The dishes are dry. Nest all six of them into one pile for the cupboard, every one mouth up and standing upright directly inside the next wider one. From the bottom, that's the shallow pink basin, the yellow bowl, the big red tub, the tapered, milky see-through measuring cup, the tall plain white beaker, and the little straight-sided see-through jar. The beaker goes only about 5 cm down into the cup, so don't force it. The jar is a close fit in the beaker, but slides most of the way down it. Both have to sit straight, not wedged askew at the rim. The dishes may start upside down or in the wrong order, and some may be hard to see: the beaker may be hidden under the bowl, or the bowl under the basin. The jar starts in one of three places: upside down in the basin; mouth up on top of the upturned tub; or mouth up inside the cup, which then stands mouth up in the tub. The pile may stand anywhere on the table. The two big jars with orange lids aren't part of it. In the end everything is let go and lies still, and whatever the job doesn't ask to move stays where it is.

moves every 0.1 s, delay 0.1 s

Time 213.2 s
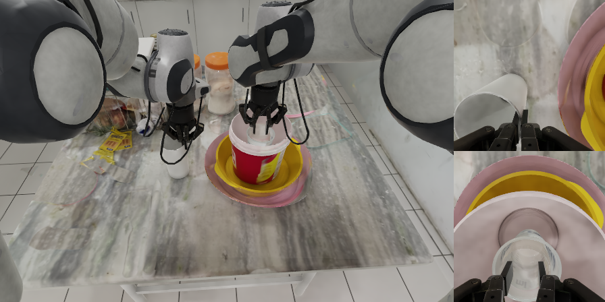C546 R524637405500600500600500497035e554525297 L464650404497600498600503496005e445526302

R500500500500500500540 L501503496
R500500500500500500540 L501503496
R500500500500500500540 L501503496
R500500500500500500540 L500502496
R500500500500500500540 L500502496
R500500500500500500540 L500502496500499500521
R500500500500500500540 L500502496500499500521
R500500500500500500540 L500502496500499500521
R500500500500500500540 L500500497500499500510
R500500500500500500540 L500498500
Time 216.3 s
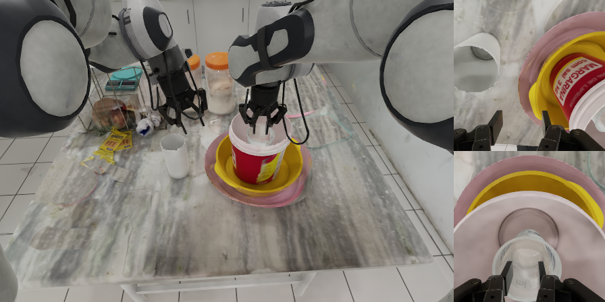C546 R524637405500600500600500497035e554525297 L476628401534592478587478544065e441526302

R500500500500500500540 L521496506485482488522
R500500500500500500540 L520496506485481488509
R500500500500500500540 L520496505485481488500
R500492500500500500540 L520496504486481488500
R500483500500500500540 L520496504486482488500
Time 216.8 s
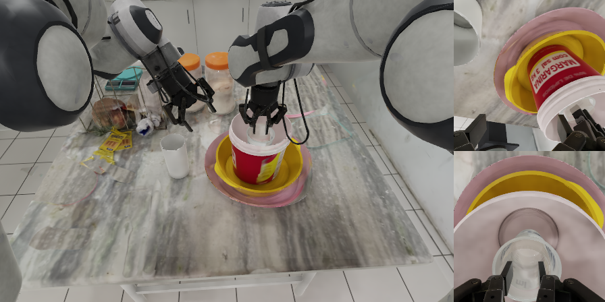C546 R524637405500600500600500497035e554525296 L483625402553581475571474566088e439529306

R500475500500500499540 L520497503485482487500
R501469499499500499540 L520498501485481487500
R501467499499500499540 L519499500485481487500
R500467501499500500540 L519500498485481488500
R499468502498500500540 L519500498485481488500
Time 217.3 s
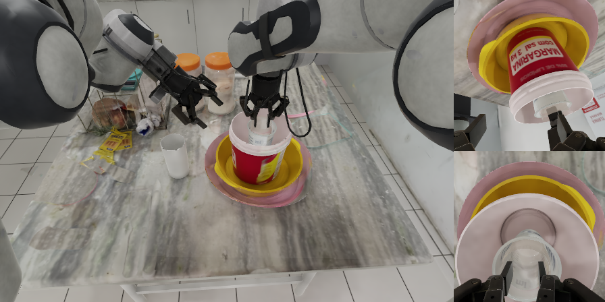C546 R525627404500600501600500497035e554523292 L493620403574565479545476586088e437530307

R499469503498500500540 L519500499486481488500
R499470503498500500540 L519499499486480488500
R499470504498500500540 L518499498486480488500
R499472503498500500540 L516499497487481490500
R499475503498500500540 L513499496488483491500
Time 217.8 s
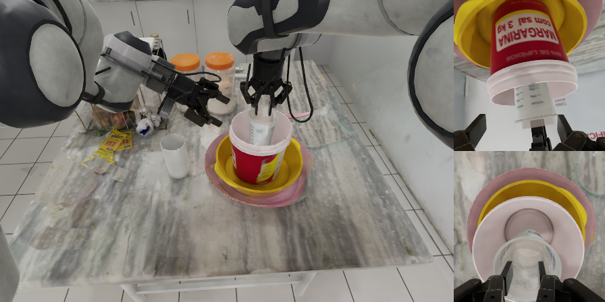C546 R525617404500600501600500497035e555521289 L500618404587549488522485597088e436529307

R499478503498500500540 L510498495490485493500
R499485503498500500540 L505499495493490496500
R499488504498500500540 L503500496495491497500
R499489503498500499540 L502500497495492497500
R499489503498500499540 L503501498495492497500
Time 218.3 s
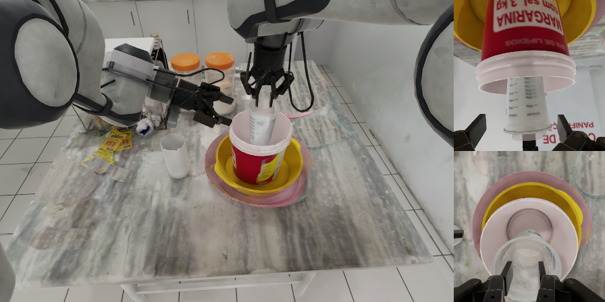C546 R525611404500600501600500497035e555520288 L505617404592539498505494600088e437528305

R499488503499500499540 L504502497494492497500
R499487503499500500540 L504502497494492497500
R499488503499500500540 L503502497495492497500
R499490502498500499540 L501502497497494498500
R499493502498500499540 L499502497498496500500
